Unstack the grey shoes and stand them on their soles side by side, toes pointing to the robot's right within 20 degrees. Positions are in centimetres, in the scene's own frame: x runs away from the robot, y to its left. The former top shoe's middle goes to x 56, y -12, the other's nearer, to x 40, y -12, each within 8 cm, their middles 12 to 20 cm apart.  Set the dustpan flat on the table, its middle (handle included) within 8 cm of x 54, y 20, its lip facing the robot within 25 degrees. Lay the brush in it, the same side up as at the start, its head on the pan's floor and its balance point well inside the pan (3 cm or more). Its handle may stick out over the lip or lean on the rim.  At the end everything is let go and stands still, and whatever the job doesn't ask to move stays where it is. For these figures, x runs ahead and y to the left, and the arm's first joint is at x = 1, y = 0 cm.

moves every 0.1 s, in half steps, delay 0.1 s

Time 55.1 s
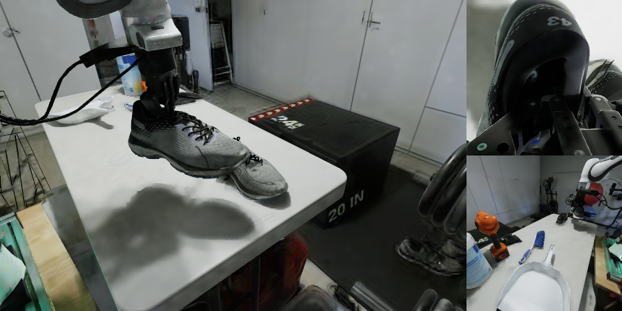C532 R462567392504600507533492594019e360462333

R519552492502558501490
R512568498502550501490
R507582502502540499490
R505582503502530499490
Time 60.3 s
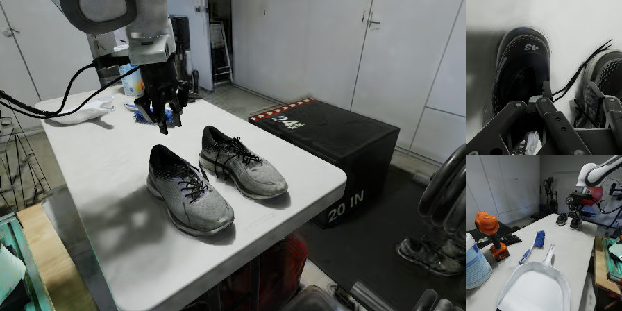C532 R458572402504600507562492578040e363462336

R461510572507500508500
R461510579507500510500
R457510593507500510500
R465506578507500510500
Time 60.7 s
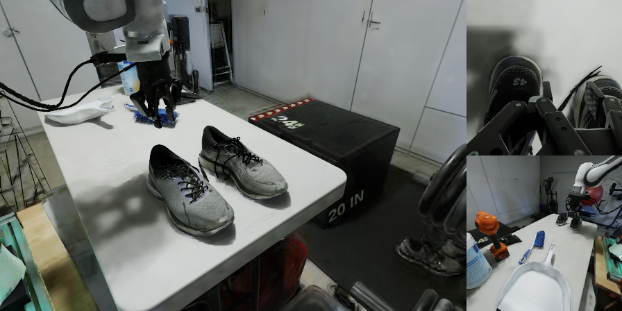C532 R453574412501600508561493579040e365462338

R464508582507498510500
R463508584507498510500
R456508595508498512500
R463508578507500510500
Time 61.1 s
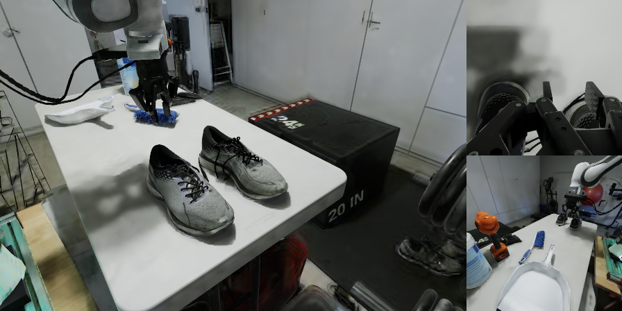C532 R449574421498600509561494579040e368462341

R462508581507500510500
R460508583507500510500
R456508595508500512500
R461506579505500511500
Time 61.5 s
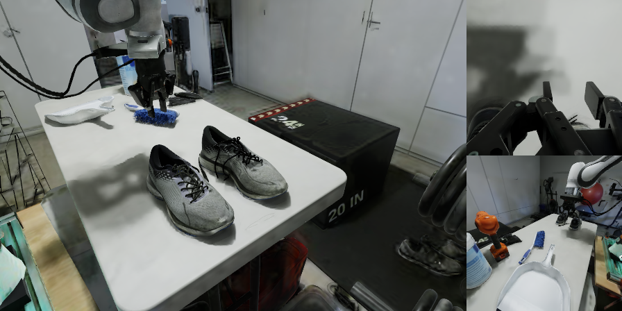C532 R443576433495599511560495580040e372463345

R462508581505500511500
R461508585507500510500
R456508595508500512500
R461506579507500510500
